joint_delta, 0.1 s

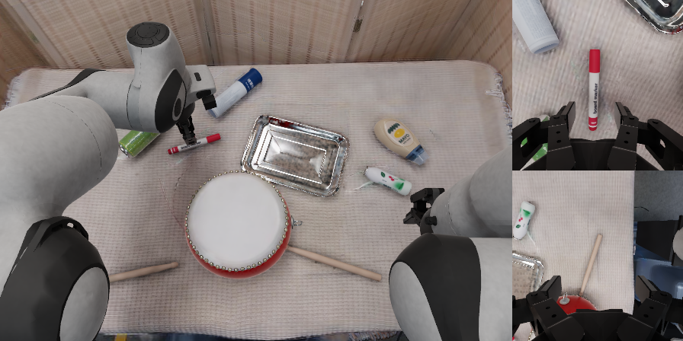R joints 1 -40 0 -154 1 113 45, 330 -241 298, -2 1 -100, -100 -1 2, 85. L joints -3 32 -3 -104 2 136 17, 649 188 90, 0 0 -100, -93 -37 0, 46. Camera 225 -9 871, 38 3 -92, 3 -100 -2

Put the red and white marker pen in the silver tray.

L499503501502502502498500
